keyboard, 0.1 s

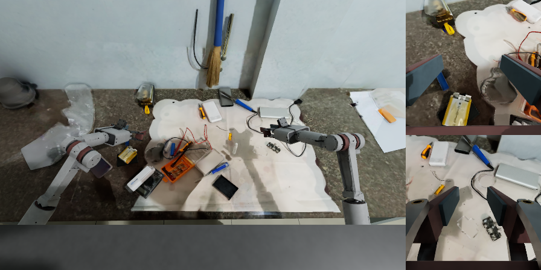R 277 670 481, -24 71 66, 94 0 34, 41. L -282 674 475, 24 71 66, 94 0 -34, 78. Base. Head 0 56. Camera 806, 0 83 55, 100 0 0

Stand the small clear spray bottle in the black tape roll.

R> a6 s2 q1 L> x1
